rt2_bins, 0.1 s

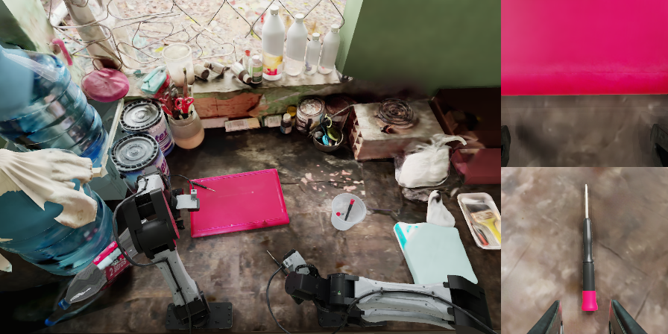R 103 -57 55, 46 36 -81, 60 -80 -2, 32. L 340 328 22, 3 -22 -98, -99 -13 -1, 98. Camera -115 49 984, 57 2 -82, -1 -100 -3

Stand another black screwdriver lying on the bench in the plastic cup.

0 128 128 128 128 128 128 171 128 125 126 128 128 128 0
